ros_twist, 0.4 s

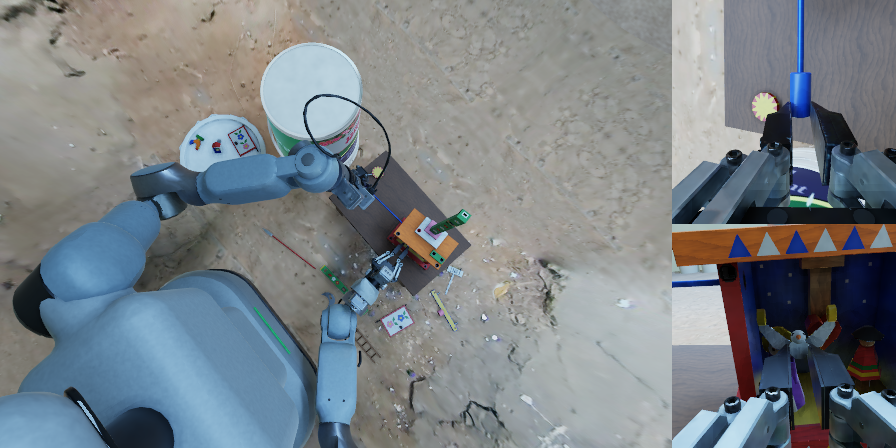R 486 -63 214, 99 12 -6, 13 -99 0, 12. L 490 131 265, 39 -20 -90, -92 -7 -38, 12. Camera 274 3 1205, 9 11 -99, 77 -64 0

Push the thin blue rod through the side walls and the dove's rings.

right_twist: {linear: {x: 0.004, y: -0.010, z: 0.001}, angular: {x: 0.00, y: 0.00, z: 0.00}}
right_gripper: {position: 0.010}
left_twist: {linear: {x: 0.008, y: 0.006, z: -0.002}, angular: {x: 0.03, y: -0.01, z: 0.03}}
left_gripper: {position: 0.000}
